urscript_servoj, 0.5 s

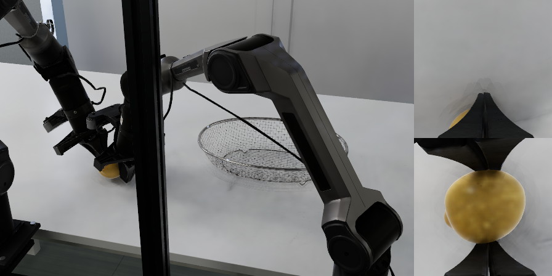R joints 64 130 -97 4 46 -5, 234 155 19, 11 27 -96, 90 -43 -2, 0. L joints -2 100 -44 -33 42 -41, 272 224 25, 4 -34 -94, 89 -41 18, 0. Camera -574 -240 578, 85 24 -47, 27 -96 0
servoj([1.1097, 2.2613, -1.7005, 0.0704, 0.7949, -0.0823]) # right
rq_move(255) # right
servoj([-0.0334, 1.7416, -0.7721, -0.5796, 0.7365, -0.7172]) # left
rq_move(255) # left

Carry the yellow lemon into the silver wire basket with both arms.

servoj([1.0573, 2.0662, -1.6575, 0.0444, 0.8919, -0.1488]) # right
servoj([-0.1723, 1.5846, -0.9239, -0.4790, 0.9309, -1.0208]) # left
